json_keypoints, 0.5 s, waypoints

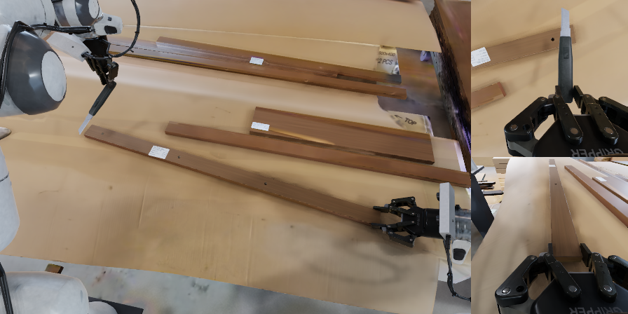R 421 -330 24, 14 89 -43, 99 -16 1, 49. L 665 539 158, -13 2 -99, 39 92 -3, 26. Camera 6 -20 812, 56 12 -82, 20 -98 -1
{"right": {"points": [403.5, -436.9, 75.8, 386.7, -324.8, 23.5, 454.5, -335.5, 24.0]}, "left": {"points": [680.6, 536.6, 277.2, 674.2, 560.2, 157.4, 656.3, 517.4, 158.9]}}

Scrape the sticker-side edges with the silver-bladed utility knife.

{"right": {"points": [402.4, -437.3, 75.3, 404.9, -328.8, 22.1, 433.3, -333.3, 22.0]}, "left": {"points": [679.7, 544.0, 286.2, 668.7, 555.7, 166.8, 661.6, 536.8, 167.3]}}
